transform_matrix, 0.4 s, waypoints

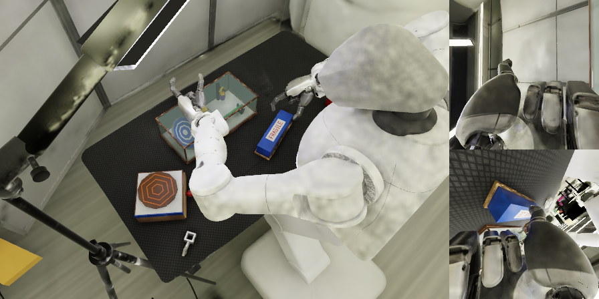R 370 -114 74, -21 54 -81, -95 -31 4, 75, tips -51 -55 202, -49 -144 202, -18 -77 99, 1 -78 93, 19 -85 82. L 638 144 219, 64 -74 21, 75 54 -40, 96, tips -63 47 198, -66 159 196, -21 74 101, -1 77 95, 18 83 83. Camera -48 557 1043, 40 -33 -86, -64 -76 0
right matrix: 0.232 -0.950 -0.208 0.370 -0.780 -0.309 0.543 -0.114 -0.581 0.036 -0.813 0.074; gripper: 0.075; thumb: -0.051 -0.055 0.202; index: -0.049 -0.144 0.202; middle: -0.018 -0.077 0.099; ring: 0.001 -0.078 0.093; little: 0.019 -0.085 0.082
left matrix: -0.179 0.745 0.642 0.638 -0.412 0.536 -0.737 0.144 -0.893 -0.397 0.211 0.219; gripper: 0.096; thumb: -0.063 0.047 0.198; index: -0.066 0.159 0.196; middle: -0.021 0.074 0.101; ring: -0.001 0.077 0.095; little: 0.018 0.083 0.083

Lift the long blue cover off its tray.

right matrix: 0.234 -0.949 -0.209 0.370 -0.778 -0.312 0.545 -0.113 -0.582 0.035 -0.812 0.038; gripper: 0.076
